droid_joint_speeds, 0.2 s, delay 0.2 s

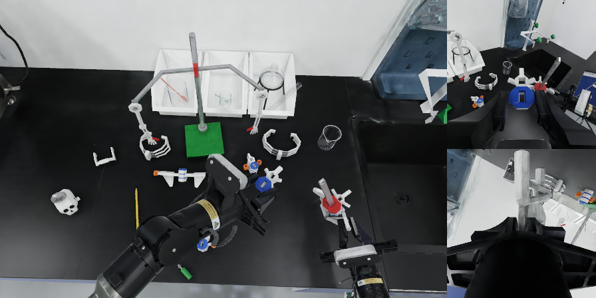R joints -11 82 -17 -19 -48 -14, 349 -300 147, 97 8 -21, -16 90 -41, 8. L joints -40 99 -91 -34 24 19, 372 -80 313, 56 -74 -38, -71 -66 25, 31. Camera 170 -13 839, 47 2 -88, 4 -100 0

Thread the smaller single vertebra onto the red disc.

[0.00, 0.00, 0.00, 0.00, 0.00, -0.01, 1.00, -0.05, 0.23, -0.59, 0.19, 0.31, -0.16, 1.00]
